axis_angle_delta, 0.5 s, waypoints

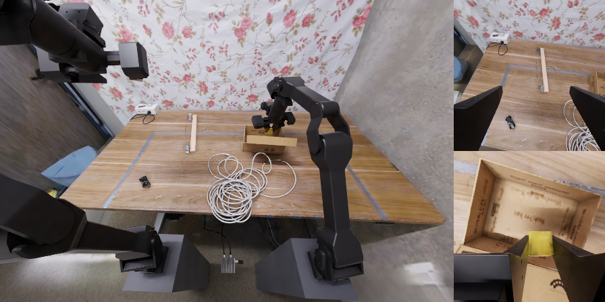R 505 -160 113, 23 4 -97, 20 -98 0, 20. L 316 300 416, 73 10 -68, 14 -99 0, 85. Camera -48 24 543, 69 3 -72, 3 -100 -1

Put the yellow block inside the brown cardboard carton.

right position: 0.1 0.1 -3.0; rotation: -0.29 0.96 0.03 1.3; gripper: 0.0
left position: 0.0 0.0 0.0; gripper: 8.6
